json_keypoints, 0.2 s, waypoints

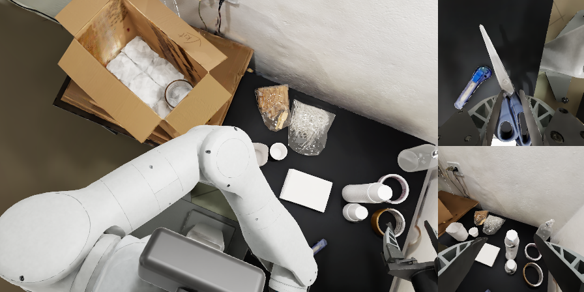R 254 -386 343, 75 29 -59, 37 -93 1, 82. L 65 -197 90, -4 -5 -100, -13 99 -4, 30. Camera 146 9 1102, 15 6 -99, 39 -92 0
{"right": {"points": [164.0, -420.9, 414.0, 235.3, -338.5, 342.5, 273.2, -432.7, 343.9]}, "left": {"points": [69.7, -191.6, 210.0, 62.2, -172.5, 89.1, 68.6, -221.9, 91.2]}}

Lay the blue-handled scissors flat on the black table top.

{"right": {"points": [164.0, -420.7, 413.9, 235.2, -338.0, 342.6, 273.3, -432.8, 343.9]}, "left": {"points": [60.6, -192.3, 161.1, 53.2, -186.8, 41.0, 55.9, -206.7, 41.6]}}
